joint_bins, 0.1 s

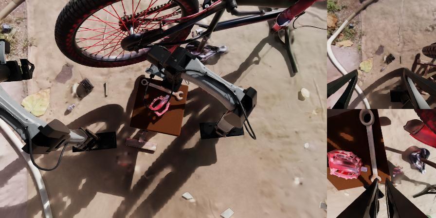R joints 49 97 97 -89 0 -12, 197 -83 307, 1 1 -100, 88 -48 1, 18. L joints 40 89 111 -88 18 37, 276 473 424, 50 1 -87, -2 -100 -2, 98. Camera -46 -21 1158, 16 -2 -99, -10 -100 0

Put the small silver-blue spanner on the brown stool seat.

122 122 121 130 128 123 47 128 128 128 128 128 128 255
